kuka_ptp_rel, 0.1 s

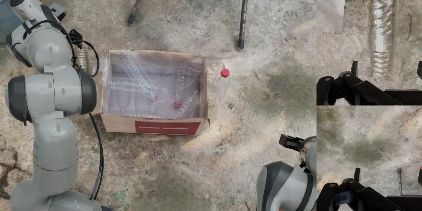R joints -4 -64 -8 -161 -3 125 -6, 345 -341 414, 48 0 -88, 2 100 1, 88. L joints -1 32 31 -103 -40 122 30, 599 509 142, 11 -27 -96, -35 89 -29, 87. Camera -99 -41 1469, 39 11 -92, 27 -96 0

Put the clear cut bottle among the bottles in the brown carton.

L: PTP_REL {A1 0.21, A2 0.51, A3 -0.49, A4 -0.22, A5 -0.46, A6 0.60, A7 0.31}
